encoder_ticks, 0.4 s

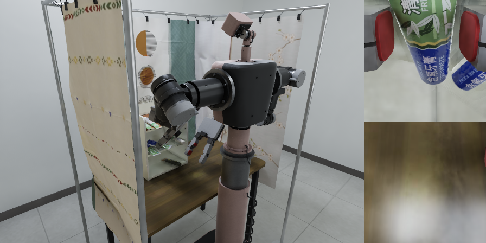R joints -86 97 90 -97 34 99 -85, 298 7 124, 0 65 -76, 100 0 0, 106. L joints -130 -115 -37 71 21 -104 -74, 470 130 187, 60 24 -77, -38 92 -1, 57. Camera -596 848 805, 72 -60 -34, -64 -77 0
1070,3153,3066,940,2435,3174,1086,106,568,735,1626,2859,2289,862,1207,57

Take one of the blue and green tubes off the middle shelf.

1070,3153,3066,940,2435,3174,1086,106,555,739,1643,2845,2267,861,1194,37
